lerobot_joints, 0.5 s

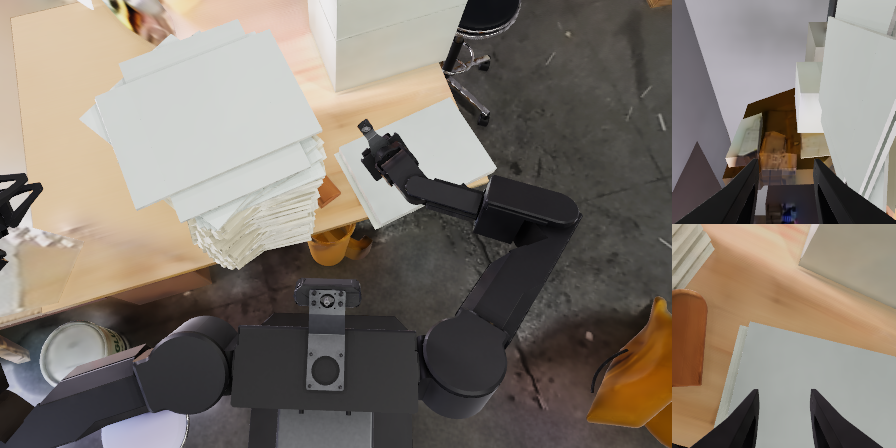R joints -67 36 88 -107 -55 -34 50, 509 -93 232, 65 25 -71, 58 -77 26, 31. L joints 110 -110 -83 96 -5 -27 72, 256 481 565, 56 -83 0, 0 0 -100, 34. Camera 0 -14 1223, 30 1 -95, 3 -100 0
{"right_j1.pos": -66.7, "right_j2.pos": 36.3, "right_j3.pos": 88.2, "right_j4.pos": -106.6, "right_j5.pos": -54.5, "right_j6.pos": -34.2, "right_j7.pos": 50.5, "right_grip.pos": 31, "left_j1.pos": 110.3, "left_j2.pos": -110.2, "left_j3.pos": -83.1, "left_j4.pos": 95.5, "left_j5.pos": -5.2, "left_j6.pos": -26.5, "left_j7.pos": 72.4, "left_grip.pos": 34}

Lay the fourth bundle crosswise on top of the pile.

{"right_j1.pos": -61.5, "right_j2.pos": 30.6, "right_j3.pos": 86.1, "right_j4.pos": -95.9, "right_j5.pos": -57.9, "right_j6.pos": -35.7, "right_j7.pos": 46.1, "right_grip.pos": 32, "left_j1.pos": 110.3, "left_j2.pos": -110.2, "left_j3.pos": -83.1, "left_j4.pos": 95.5, "left_j5.pos": -5.2, "left_j6.pos": -26.5, "left_j7.pos": 72.4, "left_grip.pos": 35}
